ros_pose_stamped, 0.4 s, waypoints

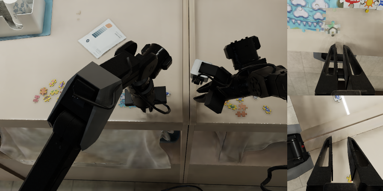R 420 -59 55, 20 61 -77, 95 -31 0, 19. L 387 78 27, 0 0 -100, 10 -99 0, 8. Camera 18 -7 862, 44 11 -89, 7 -99 -8
right_pose: {position: {x: 0.4199, y: -0.0586, z: 0.0552}, orientation: {x: -0.760, y: -0.552, z: -0.277, w: 0.202}}
right_gripper: {position: 0.0186}
left_pose: {position: {x: 0.3872, y: 0.0781, z: 0.0269}, orientation: {x: -0.999, y: -0.050, z: -0.001, w: 0.001}}
left_gripper: {position: 0.0077}

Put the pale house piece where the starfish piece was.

right_pose: {position: {x: 0.4196, y: -0.0585, z: 0.0548}, orientation: {x: -0.760, y: -0.551, z: -0.279, w: 0.200}}
right_gripper: {position: 0.0200}
left_pose: {position: {x: 0.3909, y: 0.0823, z: 0.0229}, orientation: {x: -0.999, y: -0.051, z: 0.002, w: -0.001}}
left_gripper: {position: 0.0069}
